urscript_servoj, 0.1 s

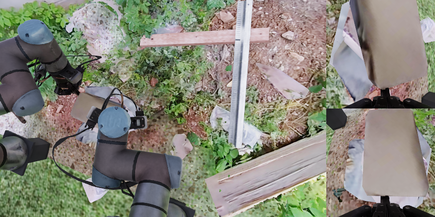R joints 103 -93 133 -126 -70 109, 294 -79 197, -16 31 -94, 98 -7 -19, 0. L joints 49 -75 112 -107 -108 -115, 360 135 188, -44 -2 -90, -88 21 43, 0. Camera 405 -364 955, 1 18 -98, 33 -93 -17
servoj([1.8022, -1.6197, 2.3247, -2.1931, -1.2140, 1.9026]) # right
rq_move(255) # right
servoj([0.8596, -1.3087, 1.9493, -1.8667, -1.8890, -2.0110]) # left
rq_move(255) # left

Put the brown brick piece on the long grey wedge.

servoj([1.7944, -1.6064, 2.3439, -2.2306, -1.2076, 1.8988]) # right
servoj([0.8493, -1.2897, 1.9509, -1.8924, -1.8948, -2.0142]) # left
rq_move(254) # left
